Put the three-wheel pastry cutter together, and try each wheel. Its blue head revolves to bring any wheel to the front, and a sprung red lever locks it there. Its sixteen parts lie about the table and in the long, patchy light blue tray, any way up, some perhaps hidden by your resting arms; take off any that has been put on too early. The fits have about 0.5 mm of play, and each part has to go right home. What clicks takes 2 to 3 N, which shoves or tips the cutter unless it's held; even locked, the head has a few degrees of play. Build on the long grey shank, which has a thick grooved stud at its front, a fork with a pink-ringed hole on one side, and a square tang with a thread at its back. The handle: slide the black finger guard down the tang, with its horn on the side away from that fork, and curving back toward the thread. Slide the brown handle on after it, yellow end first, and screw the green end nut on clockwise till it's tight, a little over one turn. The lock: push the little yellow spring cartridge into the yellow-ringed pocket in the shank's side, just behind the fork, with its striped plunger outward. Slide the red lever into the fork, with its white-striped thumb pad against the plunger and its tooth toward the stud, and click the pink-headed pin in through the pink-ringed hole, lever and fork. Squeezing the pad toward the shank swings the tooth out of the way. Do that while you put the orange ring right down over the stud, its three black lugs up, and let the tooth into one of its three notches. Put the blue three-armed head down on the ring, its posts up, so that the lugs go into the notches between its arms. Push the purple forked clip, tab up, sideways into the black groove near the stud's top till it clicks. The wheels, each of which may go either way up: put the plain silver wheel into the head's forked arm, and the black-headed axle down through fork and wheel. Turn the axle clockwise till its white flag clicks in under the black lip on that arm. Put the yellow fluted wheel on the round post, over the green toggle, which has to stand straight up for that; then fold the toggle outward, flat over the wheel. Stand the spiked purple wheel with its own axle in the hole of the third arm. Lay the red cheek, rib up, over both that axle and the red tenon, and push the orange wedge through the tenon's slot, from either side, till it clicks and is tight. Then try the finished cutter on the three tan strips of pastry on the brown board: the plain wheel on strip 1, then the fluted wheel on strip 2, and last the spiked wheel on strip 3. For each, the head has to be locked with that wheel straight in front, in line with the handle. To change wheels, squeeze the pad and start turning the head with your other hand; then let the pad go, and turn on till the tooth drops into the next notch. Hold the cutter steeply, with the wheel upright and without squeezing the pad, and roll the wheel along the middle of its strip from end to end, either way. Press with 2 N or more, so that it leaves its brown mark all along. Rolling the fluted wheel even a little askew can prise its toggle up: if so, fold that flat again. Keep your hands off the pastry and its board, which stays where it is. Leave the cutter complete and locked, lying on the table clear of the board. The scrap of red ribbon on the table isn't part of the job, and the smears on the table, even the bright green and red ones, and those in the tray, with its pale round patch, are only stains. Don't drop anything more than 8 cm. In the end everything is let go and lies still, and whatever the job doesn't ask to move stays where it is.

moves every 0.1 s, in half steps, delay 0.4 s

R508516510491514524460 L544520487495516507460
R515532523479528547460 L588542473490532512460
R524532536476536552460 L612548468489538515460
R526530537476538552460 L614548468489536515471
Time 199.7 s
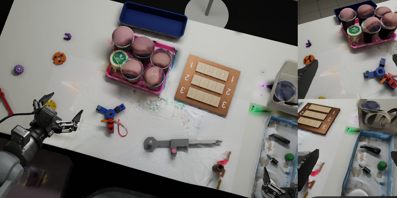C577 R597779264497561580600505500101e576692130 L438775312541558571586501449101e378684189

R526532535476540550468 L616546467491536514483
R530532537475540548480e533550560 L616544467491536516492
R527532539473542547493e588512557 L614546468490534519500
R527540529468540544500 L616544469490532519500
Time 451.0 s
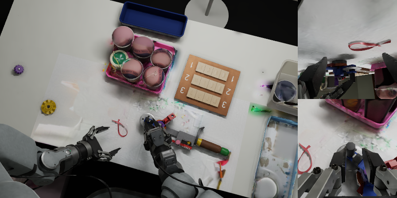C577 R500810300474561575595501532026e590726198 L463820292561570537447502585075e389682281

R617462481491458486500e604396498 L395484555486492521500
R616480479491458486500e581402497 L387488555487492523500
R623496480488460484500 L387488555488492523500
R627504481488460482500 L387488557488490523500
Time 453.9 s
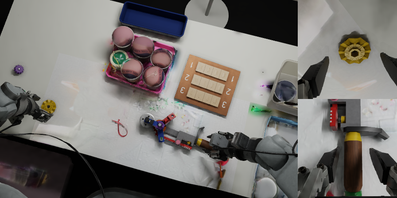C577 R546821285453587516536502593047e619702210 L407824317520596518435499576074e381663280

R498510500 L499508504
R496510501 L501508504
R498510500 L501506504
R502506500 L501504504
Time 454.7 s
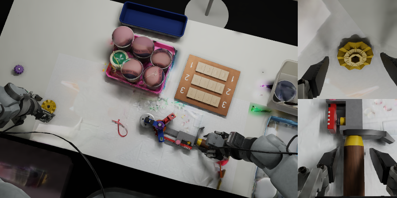C577 R544825285453587516536502593048e617704212 L407827318520596518435499576074e383667282

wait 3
R502500500500500500460 L498500500498500498460
R502500500500500500460 L500500500498500498460
R500500500500500500463 L498500500500500500460
R500500500500500500474 L502500500500500500460
R500500500500500500474 L502500498500500500460
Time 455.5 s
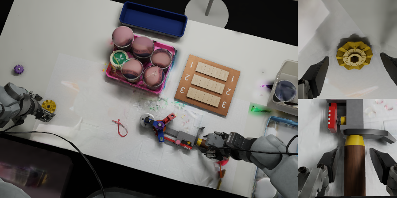C577 R544825285453587517536502593037e617704212 L407827318520596517434500575064e383667282

R500500500500500500474 L502500498500500500460
hold
hold
hold
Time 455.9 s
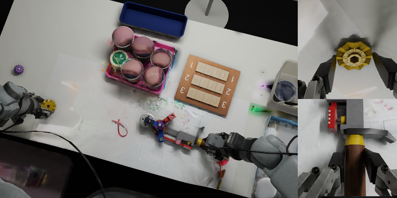C577 R544825285453587517536502593028e617704212 L407827318520596518434500575053e383666282

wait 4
L505466497
L511432496
L557436490500492498490
L602458478500486498490
L633470464499486496490
L635472461499486496490
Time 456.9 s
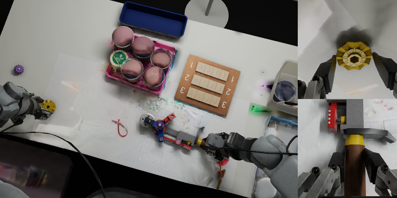C577 R544825285453587517536502593028e617704212 L407821317519597517434500575053e381664281

L637472461499486496490
L636474459498486498490
L634474457498488498490e542520544
L634474459499488496490e551524548
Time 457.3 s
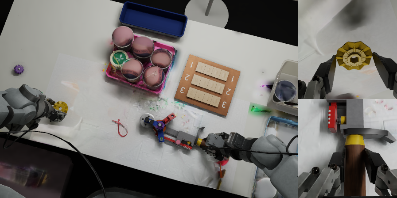C577 R544825285453587517536502593028e617704212 L430814312516597520425499566053e381661281

L631474460499488496490
L631476460500486498490
L633474462500486498490
L633474460499486496490
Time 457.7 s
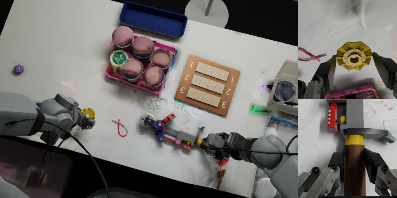C577 R544825285453587517536502593028e617704212 L451810306514597522418499558053e387665287

L629474462499486496490
L629476460500486498490
L631476462500486498490e606546537
L631476462499486496490e613542531
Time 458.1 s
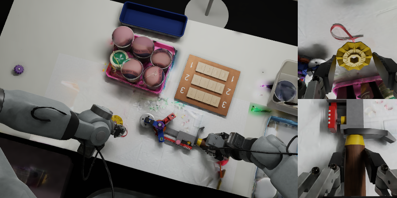C577 R544825285453587517536502593028e617704212 L475805299511597523412499548053e401673296

L603492476502490498490
L576508482502492498490
L535538491
L514558497
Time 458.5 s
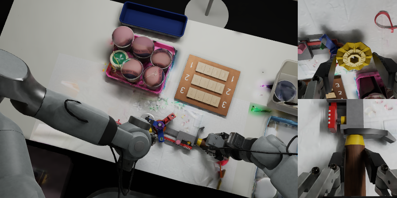C577 R544825285453587517536502593028e617704212 L503800291510597524407500537053e420683302

L499544504
L497518503
hold
hold
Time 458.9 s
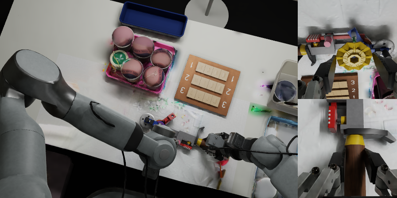C577 R544825285453587517536502593028e617704212 L510805289510596525406501534053e430688303

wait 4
L498506502
L497510503
L496512501
L496512499
L498508498
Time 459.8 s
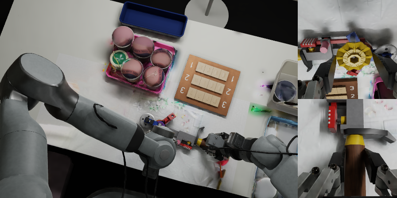C577 R544825285453587517536502593028e617704212 L510808289510596525406501534053e431690302

hold
hold
hold
L500504500
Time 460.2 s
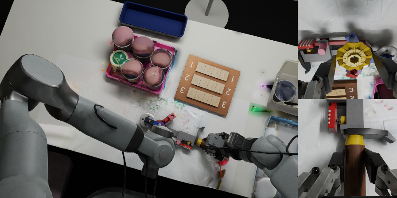C577 R544825285453587517536502593028e617704212 L509810289510596525406500534053e431691302

L500508500
L500512500
L500514498
L500514498
L498514500
L498514500
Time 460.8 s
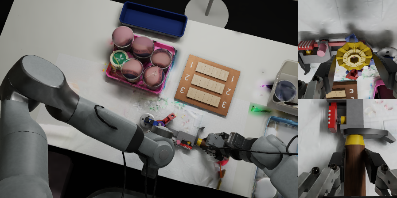C577 R544825285453587517536502593028e617704212 L509811289510596525406501534053e431692301

L498512500
L500514500
L500514500
L498512500
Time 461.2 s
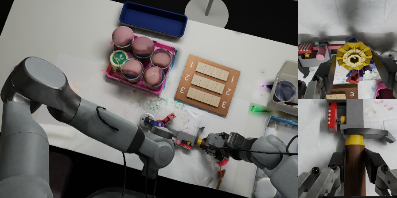C577 R544825285453587517536502593028e617704212 L509814289510596525406501534053e432693301

L498514500
L498516502
L498514502
L498512502
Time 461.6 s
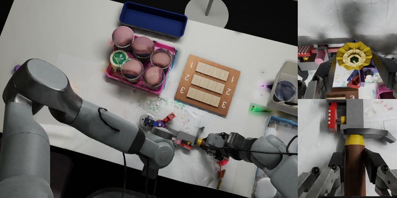C577 R544825285453587517536502593028e617704212 L509816289510596525406501534053e432694300

L498512502
L496510501
L496508501
L498506502
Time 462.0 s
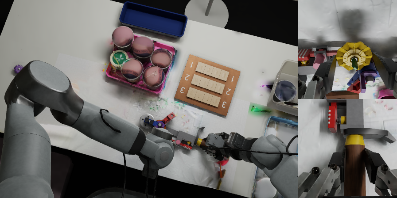C577 R544825285453587517536502593028e617704212 L509819289510596525406501534053e433695299

hold
hold
hold
hold
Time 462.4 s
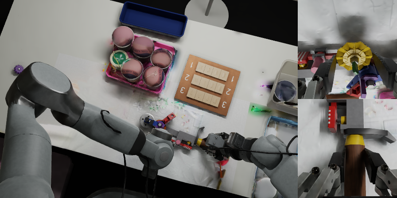C577 R544825285453587517536502593028e617704212 L509821289510596525406501534053e433696299

L498500502502500502514
L498500502502500502510
L498500500500500500508
hold
hold
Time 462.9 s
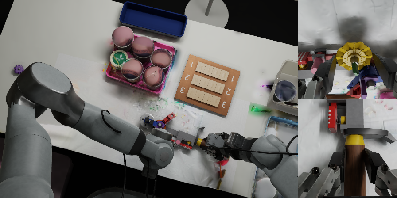C577 R544825285453587517536502593028e617704212 L509821289510596525406500534057e433696299

hold
hold
hold
hold
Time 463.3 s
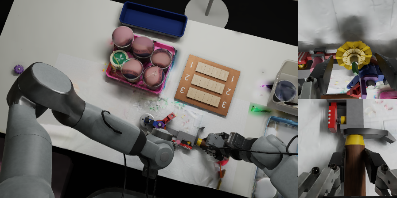C577 R544825285453587517536502593028e617704212 L509821289510596525406500534061e433695299

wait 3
L499472494
L495446487
L498436492493500504460
L502440502485502507460
L509450533472504512460
L508460547459506517467
L512476557479500508478
L511490541498498500491
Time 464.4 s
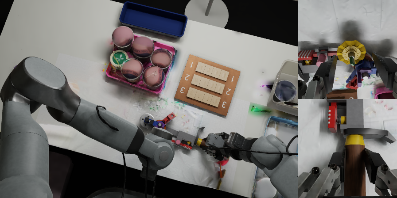C577 R544825285453587517536502593028e617704212 L508810287506598519406499535033e432691302

Le507494505
hold
hold
hold
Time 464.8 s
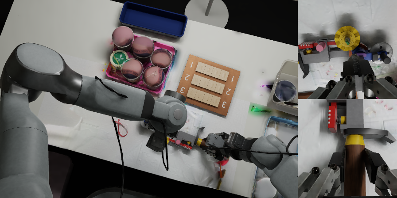C577 R544825285453587517536502593028e617704212 L509805293500600501407499538000e433684306

hold
hold
hold
hold
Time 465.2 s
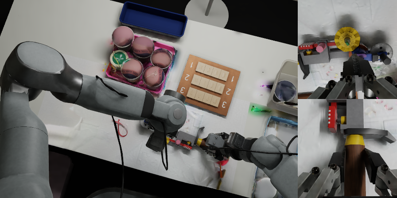C577 R544825285453587517536502593028e617704212 L509806293500600501407499538000e433684306

L502506500
L502512500
L500514498
L498514498502498500500
L498516500
L500514498
L498514500
L500514498
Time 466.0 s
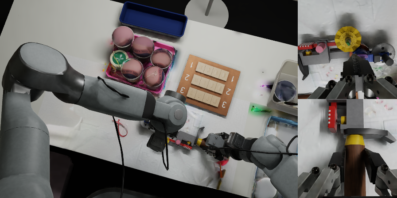C577 R544825285453587517536502593028e617704212 L509808293500600501407499537000e434685306

L498514498
L500514498
L500516500500498500500
L500514498
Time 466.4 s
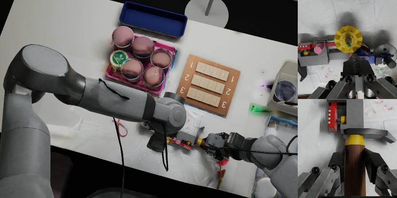C577 R544825285453587517536502593028e617704212 L509810293500600502407499537000e435686305

L499512496
L499512496
L500510492
L501506487
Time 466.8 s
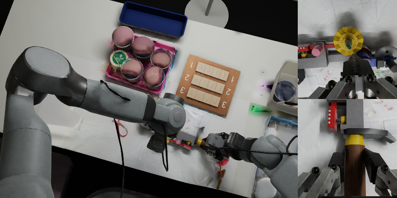C577 R544825285453587517536502593028e617704212 L509813293500600502407499536000e435687305

L503502483
L500500482
L500500482
L502502481
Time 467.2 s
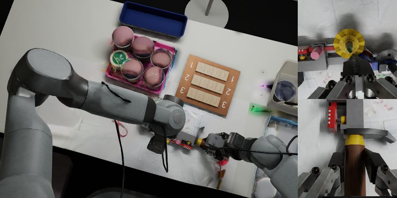C577 R544825285453587517536502593028e617704212 L509815292500600502406500535000e436689304

L502504481
L500506482
L499508486
L499508488
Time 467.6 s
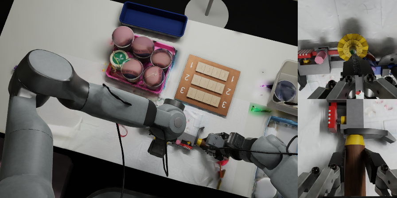C577 R544825285453587517536502593028e617704212 L510815289500600502406499535000e436689304

L500508492
L499510496
L500510498
L500508498
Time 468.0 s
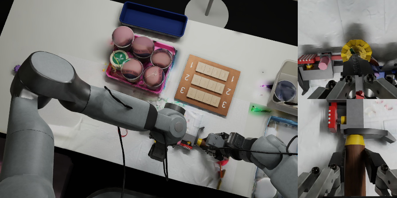C577 R544825285453587517536502593028e617704212 L510816286500600502407500536000e437691303

L500504498
L498504498
L498504498
L498504498
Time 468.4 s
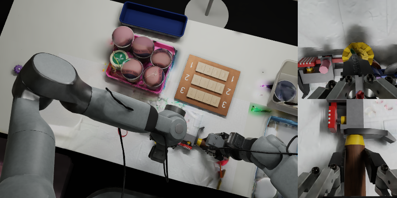C577 R544825285453587517536502593028e617704212 L510817286500600502407500536000e438691303

L498504498
L498504498
L498504498
L500500500
hold
hold
hold
R500500502500500500514
R500500500500500500511
R500500500500500500509
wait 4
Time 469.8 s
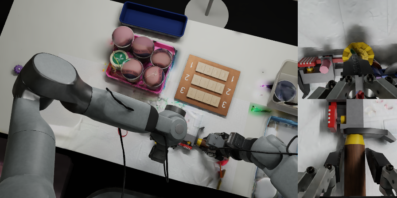C577 R545825285453587517536502593037e617704211 L510817286500600502407500536000e437691303

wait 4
R515470495 L496462499500498500500
R530440489 L491424498
R514438509504484491500 L456416493502476500540
R478448531507468484500 L419430484502456502540
R439456550510452479500 L386448483501450504540
R432468555509444476500 L388454493501452504528e391456476
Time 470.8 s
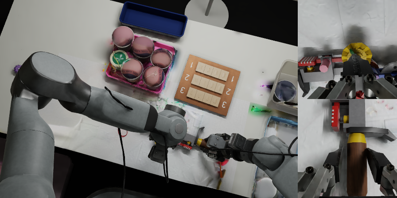C577 R548820283453587516536502593037e618702212 L509811286499600502406499535000e433689303

R425470561507440476500 L377464516501452504516e389448468
R431472562505440476500e440508621 L374470535503452503508
R440474562503440477500e430500621 L371478548505452503500
R436476563500440480500 L377484548505456503500
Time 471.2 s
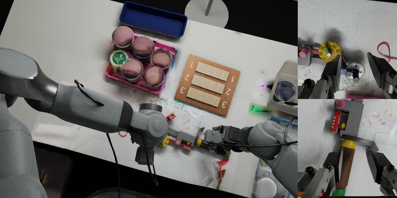C577 R540813290463593507506495600037e617700223 L489799285496600503400496501047e414681300

R440476564498440480500 L379490554505456503500
R442478565496440480500 L380494560505454503500
R472488543498466488500 L377496567505454503500
R496496521501492496500 L375498567507454503500
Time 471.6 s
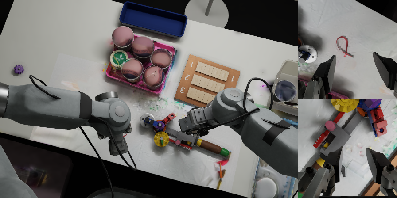C577 R524807301479598493456497590037e601699249 L461795294493600503407494465054e392671289

R517506503 L375498567507454505500e457462454
R504502501 L375500565507454505500e467468462
L374502570507454505500
L371506568507454505500
